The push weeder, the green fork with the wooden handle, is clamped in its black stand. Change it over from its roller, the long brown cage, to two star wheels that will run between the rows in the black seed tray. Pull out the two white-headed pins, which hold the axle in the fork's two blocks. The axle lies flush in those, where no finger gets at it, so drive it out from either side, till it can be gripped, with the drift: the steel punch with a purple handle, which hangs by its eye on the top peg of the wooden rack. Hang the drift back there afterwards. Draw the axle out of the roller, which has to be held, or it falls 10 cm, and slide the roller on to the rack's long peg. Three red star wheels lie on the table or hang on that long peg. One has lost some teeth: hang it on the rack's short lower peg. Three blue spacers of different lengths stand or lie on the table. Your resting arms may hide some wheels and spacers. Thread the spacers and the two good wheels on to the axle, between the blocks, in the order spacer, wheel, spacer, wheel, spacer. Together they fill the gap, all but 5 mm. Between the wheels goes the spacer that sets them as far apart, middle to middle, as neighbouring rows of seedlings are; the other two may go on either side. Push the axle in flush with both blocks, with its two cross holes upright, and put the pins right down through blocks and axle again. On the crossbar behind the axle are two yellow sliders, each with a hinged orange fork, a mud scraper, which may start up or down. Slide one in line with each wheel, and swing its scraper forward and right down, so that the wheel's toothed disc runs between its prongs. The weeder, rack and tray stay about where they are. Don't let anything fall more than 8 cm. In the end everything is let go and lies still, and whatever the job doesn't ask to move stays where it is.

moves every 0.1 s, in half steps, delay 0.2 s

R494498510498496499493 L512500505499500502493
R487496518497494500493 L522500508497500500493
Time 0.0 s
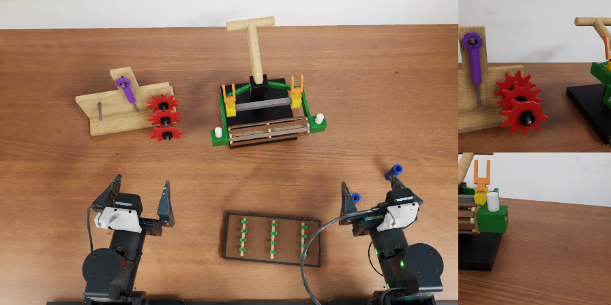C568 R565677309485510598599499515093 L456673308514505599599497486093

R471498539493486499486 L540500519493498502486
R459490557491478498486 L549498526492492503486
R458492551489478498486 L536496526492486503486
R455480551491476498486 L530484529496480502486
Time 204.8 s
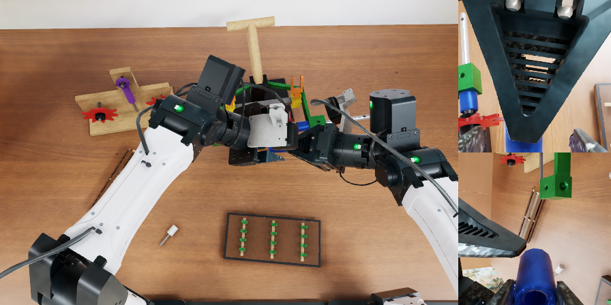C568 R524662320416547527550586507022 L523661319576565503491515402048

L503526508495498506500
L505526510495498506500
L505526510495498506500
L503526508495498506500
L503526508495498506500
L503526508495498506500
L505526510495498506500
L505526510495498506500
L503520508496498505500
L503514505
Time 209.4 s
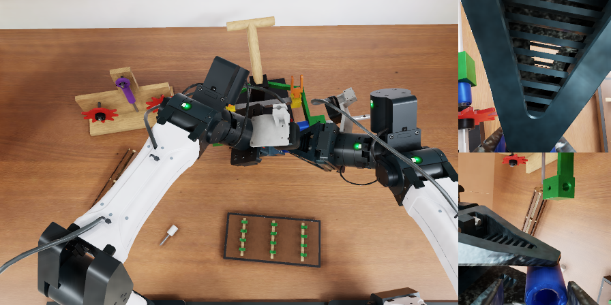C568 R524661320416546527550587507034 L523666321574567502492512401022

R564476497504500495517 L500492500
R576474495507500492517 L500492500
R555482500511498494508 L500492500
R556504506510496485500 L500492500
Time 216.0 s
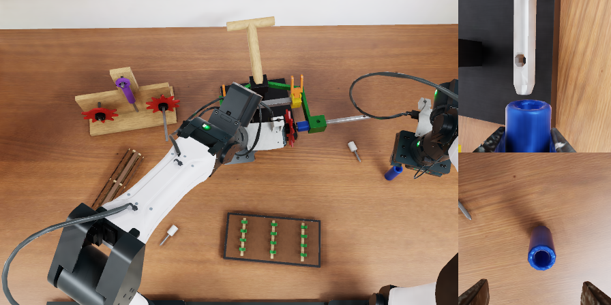C568 R592694324502599516597502475051 L507690339527586544513542410022

R501508493
R501504496
R501502496
R500502497
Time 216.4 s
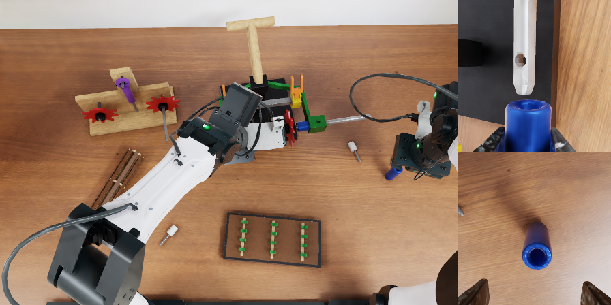C568 R593696323502599515597502474051 L507690339527586544513542410022

R500502497
R500502497
R500502497
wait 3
L504498501
L506496502501500498490
L509498502
L508502499
L511504499
L514504499
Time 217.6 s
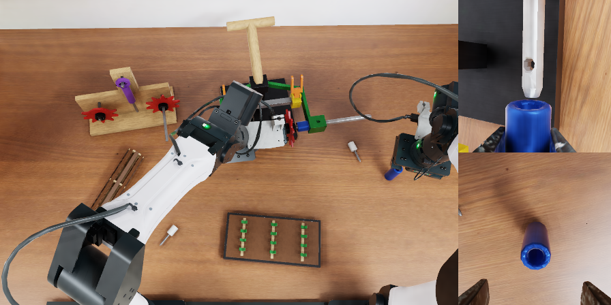C568 R593696323503599514597501475051 L507689340528585545513543411022

L518506497
L521508497
L530508497
L538506496
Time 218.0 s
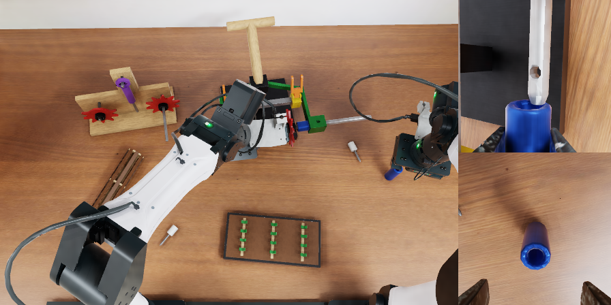C568 R593696323503599514597501475051 L508689341526585546513545411022

L548504494
L544506496
L541508496494496498490
L534510495496496499490
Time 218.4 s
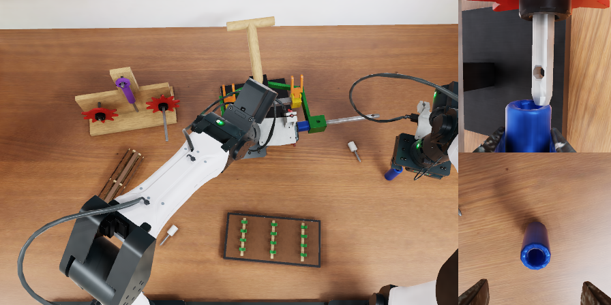C568 R593696323503599514597501475051 L514688342527584547512545412022

L528510495496496499490
L519510493494496500490
L517508493494496500490
L517510493
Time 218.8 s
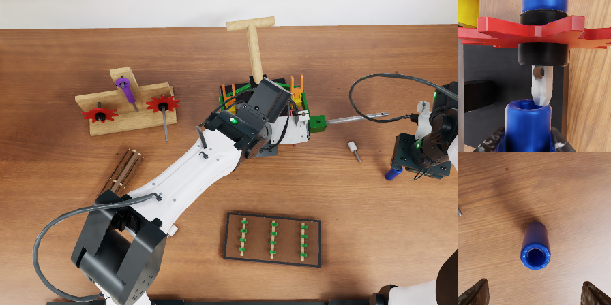C568 R593696323503599514597501475051 L519688342528584547512545412022

L521510494
L521510494
L519510493
L512512492
